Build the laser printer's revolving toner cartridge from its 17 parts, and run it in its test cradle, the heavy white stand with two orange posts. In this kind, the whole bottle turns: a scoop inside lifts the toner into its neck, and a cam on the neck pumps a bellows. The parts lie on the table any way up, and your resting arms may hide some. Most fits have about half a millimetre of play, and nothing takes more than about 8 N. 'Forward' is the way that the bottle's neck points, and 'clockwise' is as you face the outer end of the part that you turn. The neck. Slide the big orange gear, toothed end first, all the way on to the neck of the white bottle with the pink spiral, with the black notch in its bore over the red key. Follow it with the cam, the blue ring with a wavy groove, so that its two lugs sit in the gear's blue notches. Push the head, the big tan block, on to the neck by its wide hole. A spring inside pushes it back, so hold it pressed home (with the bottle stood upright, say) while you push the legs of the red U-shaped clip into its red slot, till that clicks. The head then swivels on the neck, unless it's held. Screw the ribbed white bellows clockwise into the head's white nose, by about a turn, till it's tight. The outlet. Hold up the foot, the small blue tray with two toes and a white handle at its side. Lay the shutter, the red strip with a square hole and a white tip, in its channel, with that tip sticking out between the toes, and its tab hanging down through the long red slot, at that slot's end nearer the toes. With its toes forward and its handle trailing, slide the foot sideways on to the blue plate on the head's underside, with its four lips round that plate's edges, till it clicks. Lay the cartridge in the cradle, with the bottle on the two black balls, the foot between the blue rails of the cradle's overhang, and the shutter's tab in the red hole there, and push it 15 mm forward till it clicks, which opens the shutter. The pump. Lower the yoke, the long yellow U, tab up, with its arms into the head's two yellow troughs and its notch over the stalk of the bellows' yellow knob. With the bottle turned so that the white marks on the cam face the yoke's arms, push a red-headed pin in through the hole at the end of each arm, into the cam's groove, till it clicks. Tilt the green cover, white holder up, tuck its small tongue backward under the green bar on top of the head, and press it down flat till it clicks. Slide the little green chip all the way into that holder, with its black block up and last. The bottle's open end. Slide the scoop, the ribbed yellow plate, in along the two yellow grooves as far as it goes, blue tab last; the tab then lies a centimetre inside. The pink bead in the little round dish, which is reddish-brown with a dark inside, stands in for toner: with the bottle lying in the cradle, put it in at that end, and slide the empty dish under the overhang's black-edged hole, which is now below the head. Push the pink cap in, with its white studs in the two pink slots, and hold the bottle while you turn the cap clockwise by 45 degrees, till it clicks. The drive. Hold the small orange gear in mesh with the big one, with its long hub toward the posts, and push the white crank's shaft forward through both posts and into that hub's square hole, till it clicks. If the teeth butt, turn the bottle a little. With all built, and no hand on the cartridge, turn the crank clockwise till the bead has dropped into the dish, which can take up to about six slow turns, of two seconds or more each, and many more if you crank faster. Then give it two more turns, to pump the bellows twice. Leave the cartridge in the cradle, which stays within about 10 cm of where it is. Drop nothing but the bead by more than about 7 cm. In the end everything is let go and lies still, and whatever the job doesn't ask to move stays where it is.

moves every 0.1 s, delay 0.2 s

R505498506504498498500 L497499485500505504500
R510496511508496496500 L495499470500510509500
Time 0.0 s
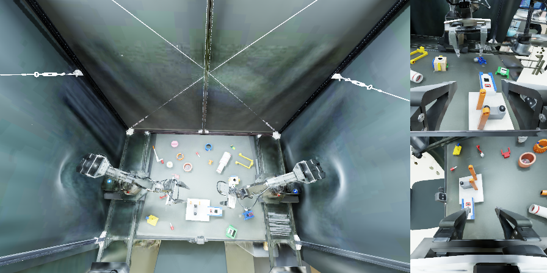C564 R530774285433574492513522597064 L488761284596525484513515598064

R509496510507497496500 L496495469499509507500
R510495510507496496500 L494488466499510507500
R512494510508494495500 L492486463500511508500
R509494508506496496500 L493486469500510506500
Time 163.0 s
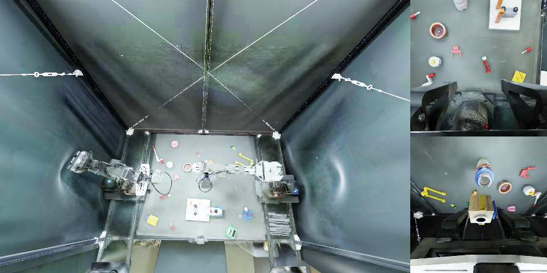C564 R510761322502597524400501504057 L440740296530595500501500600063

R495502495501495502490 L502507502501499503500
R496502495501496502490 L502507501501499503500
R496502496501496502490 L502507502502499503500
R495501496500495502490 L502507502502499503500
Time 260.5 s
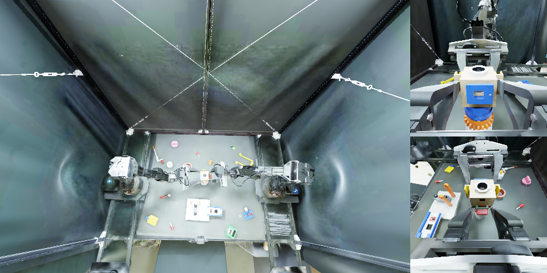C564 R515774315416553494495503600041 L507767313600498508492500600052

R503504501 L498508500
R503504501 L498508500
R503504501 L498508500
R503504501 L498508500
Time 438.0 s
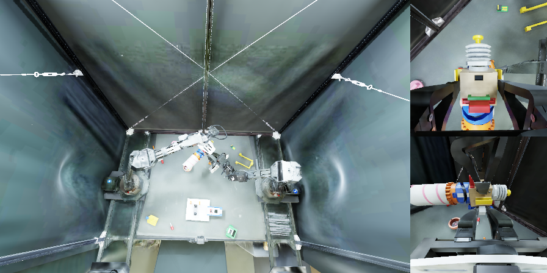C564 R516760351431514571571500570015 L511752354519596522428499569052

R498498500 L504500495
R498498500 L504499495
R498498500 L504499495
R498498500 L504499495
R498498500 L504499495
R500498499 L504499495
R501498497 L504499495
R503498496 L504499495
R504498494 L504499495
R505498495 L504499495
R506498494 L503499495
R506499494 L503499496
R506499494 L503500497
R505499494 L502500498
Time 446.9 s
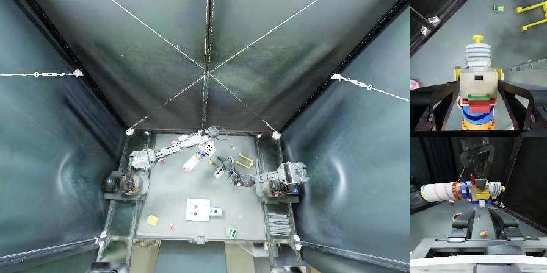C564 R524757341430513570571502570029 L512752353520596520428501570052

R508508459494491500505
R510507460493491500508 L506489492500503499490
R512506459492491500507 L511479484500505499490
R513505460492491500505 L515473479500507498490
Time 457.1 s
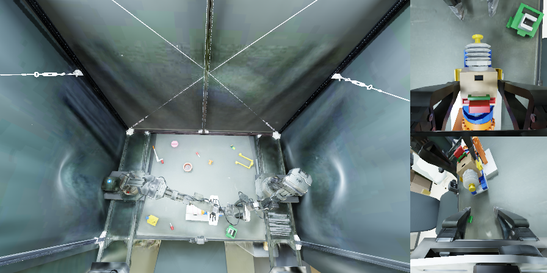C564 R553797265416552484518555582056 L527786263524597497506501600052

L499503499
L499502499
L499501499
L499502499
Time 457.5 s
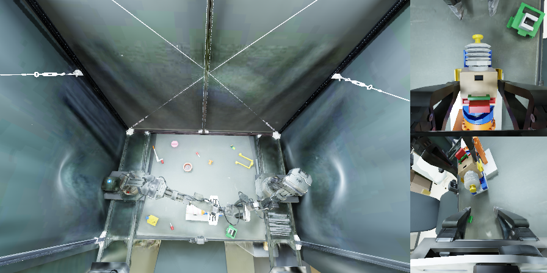C564 R553797265416552484518555582056 L527787263524597497506501600052

L499502499
L499502499
L499502499
L499502499
L499502499
L499502499
L499502499
L499501499
L499501499
L499501499
L499501499
L499501499
hold
L502501499
L504501499
L506502499
L508502499
L509502498
L511502498
L511502499
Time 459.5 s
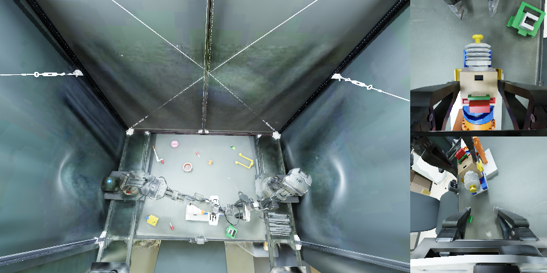C564 R553797265416552484518555582056 L528787263523597498506501600052

L512502499
L512502499
L511501499
L510501499
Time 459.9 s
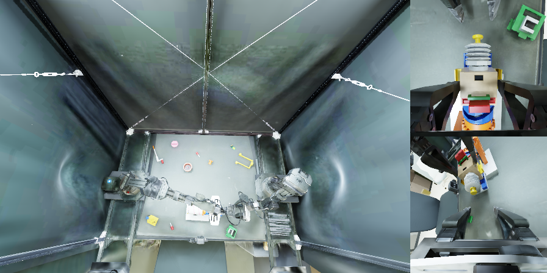C564 R553797265416552484518555582056 L529787263523597498506501600052

L508501499
L507501500
L507501500
L507501500
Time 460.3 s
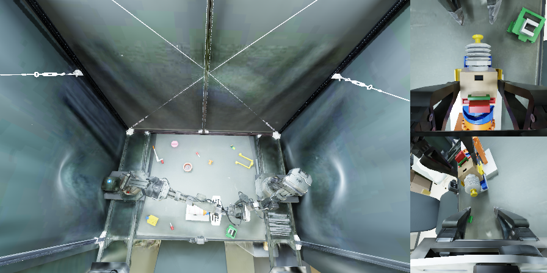C564 R553797265416552484518555582056 L531787263523597498506501600052

L506501500
L506502500
L506502500
L506502500
L506502500
L506502500
L506502500
L506502500
L506502500
L506502500
L506502500
L506502500
L506502500
L506502500
L506502500
L506502500
L506502500
L506502500
L506502500
L506502500
L508502500
L509502500
L511502500
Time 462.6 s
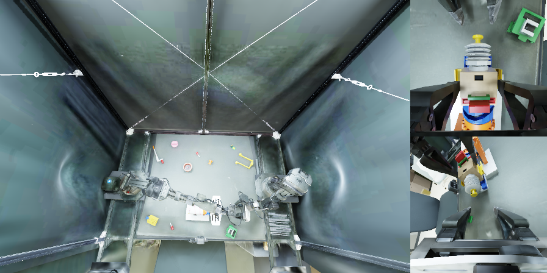C564 R553797265416552484518555582056 L531787263523597498506501600052

L510502500
L509501500
L509501500
L509502499
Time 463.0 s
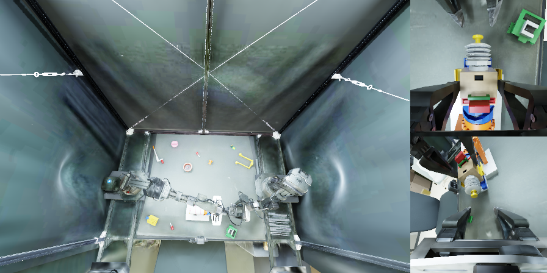C564 R553797265416552484518555582056 L531787263522598498505501600052

L509502500
L509502500
L509501499
L509502500
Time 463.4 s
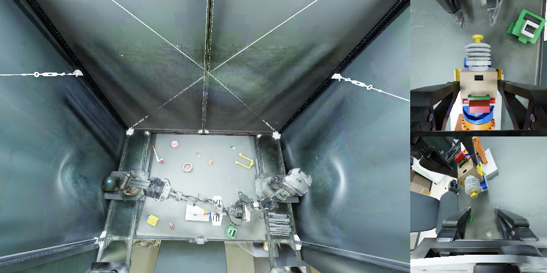C564 R553797265416552484518555582056 L531787263522598498505501600052

L509502500
L510501499
L511502499
L511502499
L510502500
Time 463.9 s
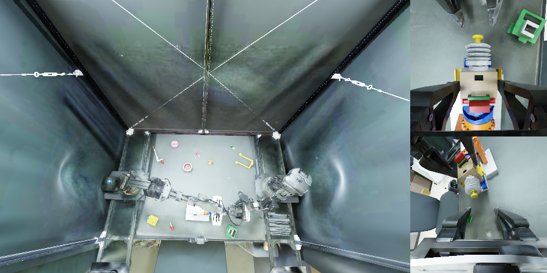C564 R553797265416552484518555582056 L532787263522598498505501600052

L510502500
L509502499
L509503499
L509502499
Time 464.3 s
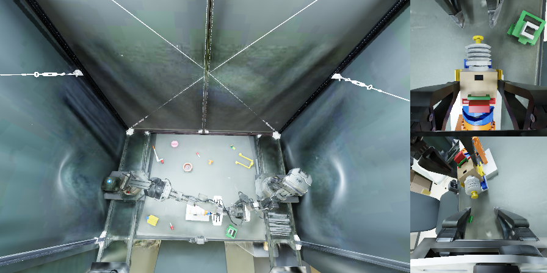C564 R553797265416552484518555582056 L532787263522598498505501600052

L509502499
L508503499
L508503499
L507503499499501497490
L506503499499501497490
L505503499499501496490
L504503500499501496490
L503503499500501496490
L502503499500501497490
L503502499
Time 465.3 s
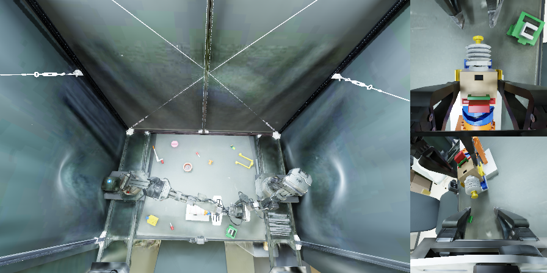C564 R553797265416552484518555582056 L532787263524597498505501600052

L503502499
L503503500
L504502500
L504502499
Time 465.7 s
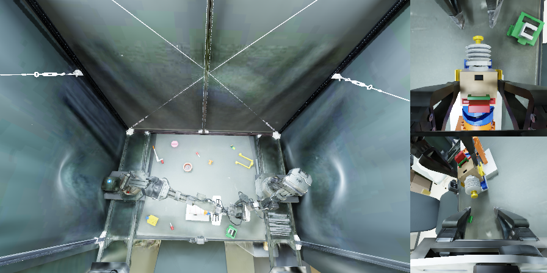C564 R553797265416552484518555582056 L532787263525597497506501600052

L503502499
L503502499
L504502499
L504502500
L503503500
L504502499
L503503499
L504502500
L503502499
L504502500
L503502500
L501502500
L500502500500500498490
L499502500
L498501500500500498490
L498501501
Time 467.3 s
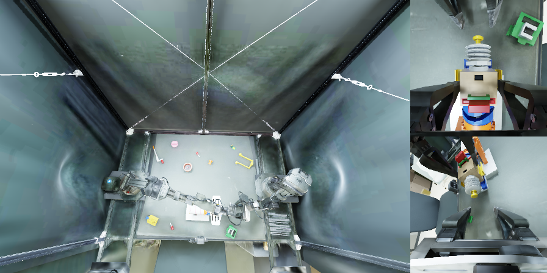C564 R553797265416552484518555582056 L532787263526596497506501600052

L497501500
L496501500500500499490
L497501500
L497501500
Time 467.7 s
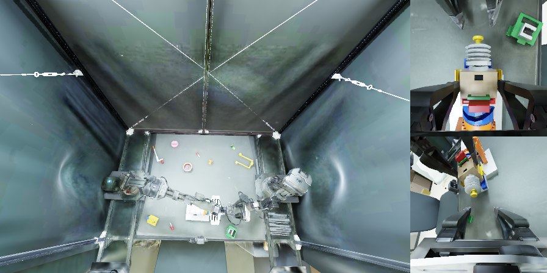C564 R553797265416552484518555582056 L531787263528596497506502600052

L498501499
L500500500
L500500500
hold
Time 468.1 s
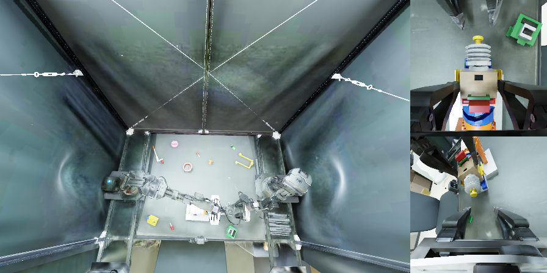C564 R553797265416552484518555582056 L531787263529595496506502600052

hold
R499499500507499503500 L501500499
R499498501514498506500
R498496497518496508500 L502501499
R497495494518496508500 L504501500
R496494494518497509500 L504501499
R496494494518497509500 L504501498
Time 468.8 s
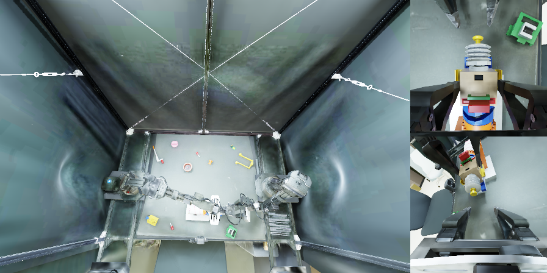C564 R553797267413549491513539591056 L530787263528596497505502600052

R496494494518497509500 L504501498
R496495494518497509500 L505501499
R497494494517497509500 L504501499
R497494494517497509500 L504501500
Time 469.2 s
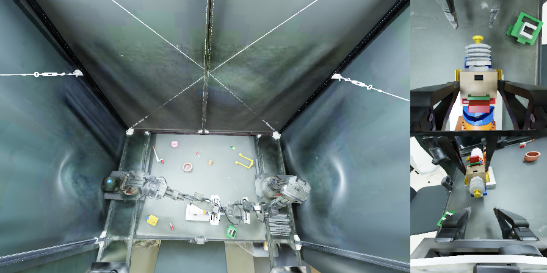C564 R552795266409542499507516598056 L530787263528596497505502600052

R497495494518497509500 L504501500
R497494494518497509500 L504501499
R497494494518497509500 L504501499
R498494494518496509500 L504501499
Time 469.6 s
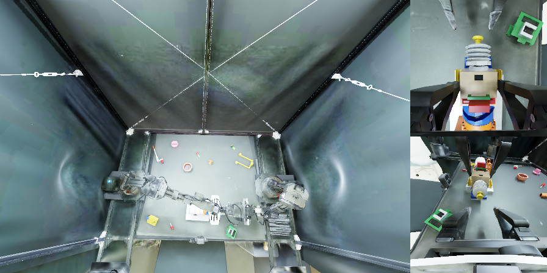C564 R551793266406533505503492600056 L530787263528596497505502600052

R498495494518496509500 L504501499
R498495494517496509500 L504501499
R498495494517497509500 L504501499
R498494494517497509500 L504501499
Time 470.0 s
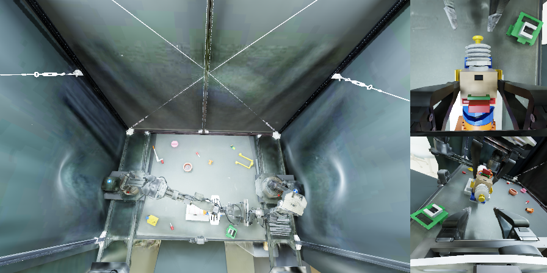C564 R550791265403522508501468595056 L530787263528596497505502600052

R498494494518496508500 L504500499
R498494494518496508500 L503500499
R498495494517496509500 L502500499
R498495494517496509500 L502500499
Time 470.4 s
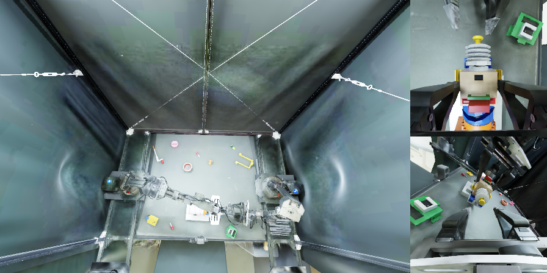C564 R549789264401510509501445584056 L531787263528596497505502600052

R498496495510498506500 L502500499
R499497497503499503500 L502500500
R499498498 L502500500
R499498498 L502500500
